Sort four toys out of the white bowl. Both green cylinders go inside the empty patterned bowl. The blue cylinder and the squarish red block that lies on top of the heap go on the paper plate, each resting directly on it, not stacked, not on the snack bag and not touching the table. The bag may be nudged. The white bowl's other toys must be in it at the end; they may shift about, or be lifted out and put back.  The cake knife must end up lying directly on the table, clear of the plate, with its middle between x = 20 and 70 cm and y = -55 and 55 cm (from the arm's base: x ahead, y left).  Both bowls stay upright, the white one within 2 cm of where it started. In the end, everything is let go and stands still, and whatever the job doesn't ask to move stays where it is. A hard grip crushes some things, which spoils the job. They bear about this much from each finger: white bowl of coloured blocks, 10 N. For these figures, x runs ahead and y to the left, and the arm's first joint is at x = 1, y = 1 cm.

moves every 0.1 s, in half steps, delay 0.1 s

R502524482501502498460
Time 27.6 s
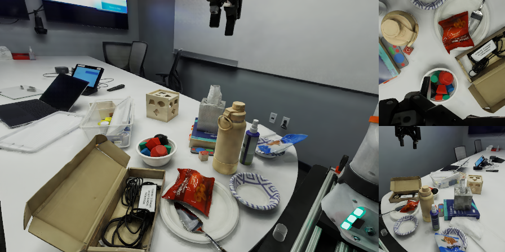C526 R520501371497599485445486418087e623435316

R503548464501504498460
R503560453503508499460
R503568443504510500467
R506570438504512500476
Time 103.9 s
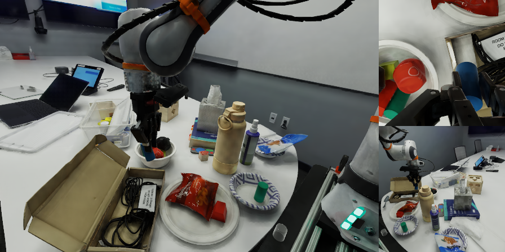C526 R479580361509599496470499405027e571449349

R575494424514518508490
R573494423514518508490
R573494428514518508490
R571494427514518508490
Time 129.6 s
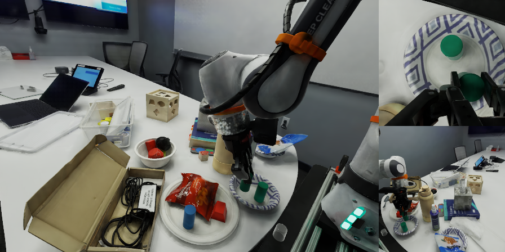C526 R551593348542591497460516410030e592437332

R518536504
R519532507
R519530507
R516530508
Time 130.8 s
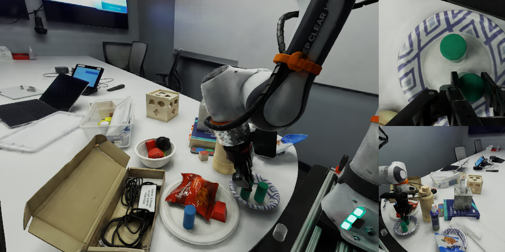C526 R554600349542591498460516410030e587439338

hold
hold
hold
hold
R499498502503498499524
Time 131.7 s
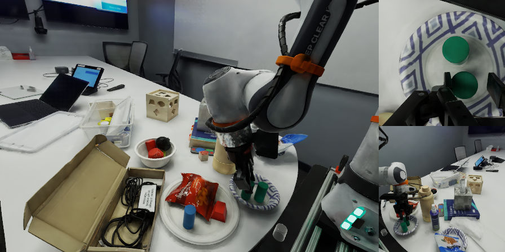C526 R554600349542591499461517410049e587439338

hold
R492480497
R488458497
R473428495499498502500
R462404493498494503500
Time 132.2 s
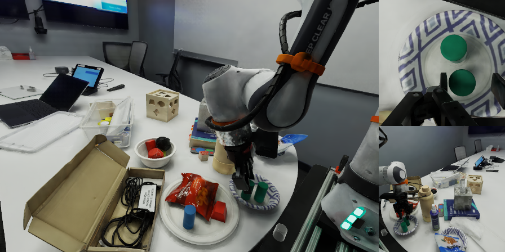C526 R553598349541591498460517410053e589438335

R442386487495490508500
R429378482493486515500
R420374477491484518534
R417374474491482518534
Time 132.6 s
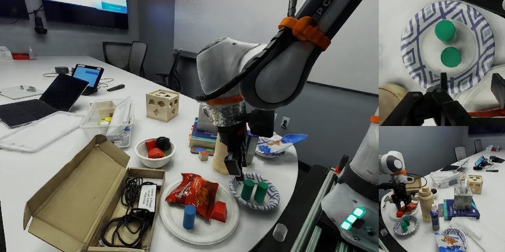C526 R543585348536593499462513409054e597436327

R418378473488482519532
R417382470487482518523
R446416476488486511513
R474448481490490505505
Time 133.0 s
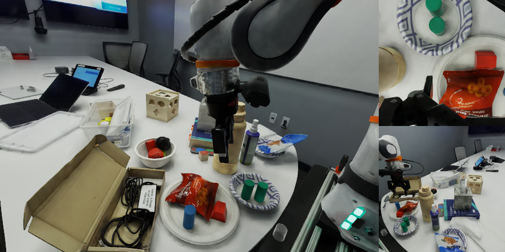C526 R530569345525597500468508406085e606435319

R495474485491494499500
R504488486490496496500
R504490486490498496500
R503490488490498496500
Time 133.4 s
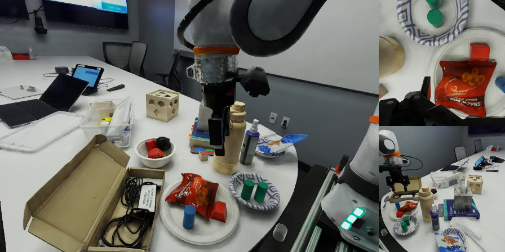C526 R528565345523597500470507405087e609435317

R501490491492498497500
R499492494494498499500
R498496496
hold
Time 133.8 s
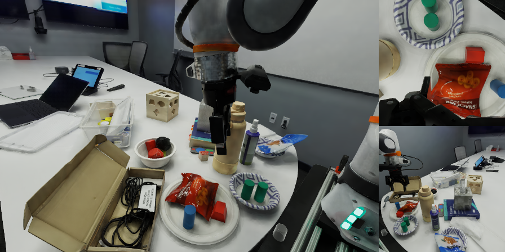C526 R528564344524597496471504404087e609435317

hold
hold
hold
hold
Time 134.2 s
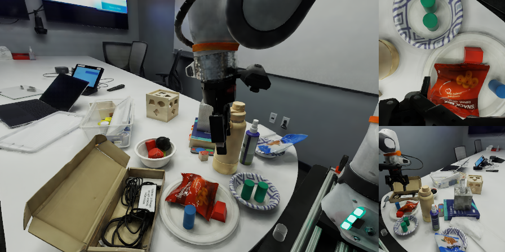C526 R528564343525597496471504404087e609435318

hold
hold
hold
hold
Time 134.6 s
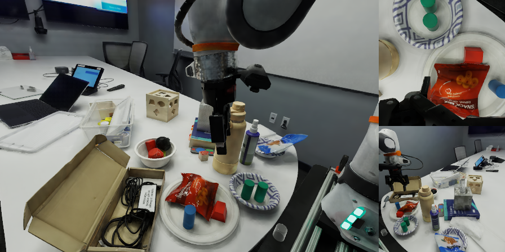C526 R528564343525597496471504404087e609435318

hold
hold
hold
hold
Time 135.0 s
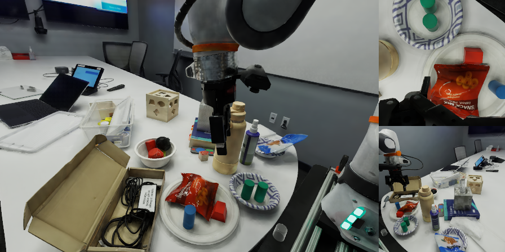C526 R528564343525597496471503404087e609435318

done
